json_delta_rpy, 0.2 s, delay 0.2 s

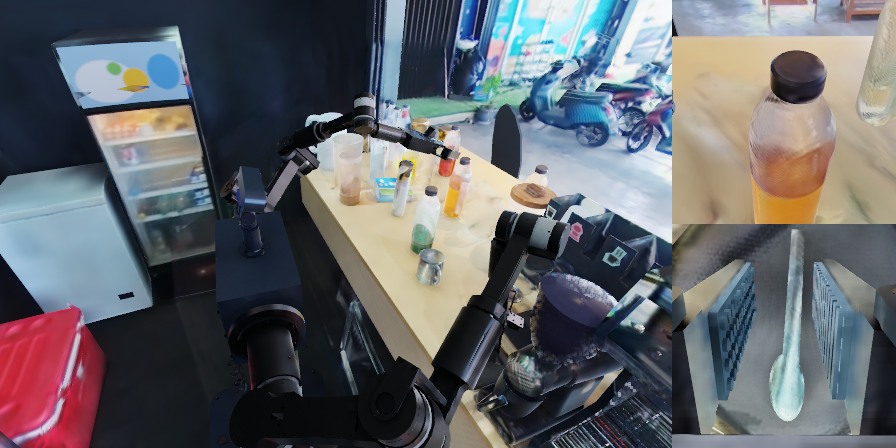R 544 -321 39, 12 -12 -99, -70 -71 0, 23. L 735 258 274, 93 7 -35, 7 -100 0, 83. Base. Camera 57 -686 753, 23 78 -58, 96 -28 0

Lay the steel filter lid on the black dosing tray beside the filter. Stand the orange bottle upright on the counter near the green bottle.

{"right": {"position": {"x": 26.6, "y": 22.8, "z": 9.9}, "rotation": {"roll": -2.5, "pitch": -5.0, "yaw": 7.3}, "grip": 0.70}, "left": {"grip": 1.00}}
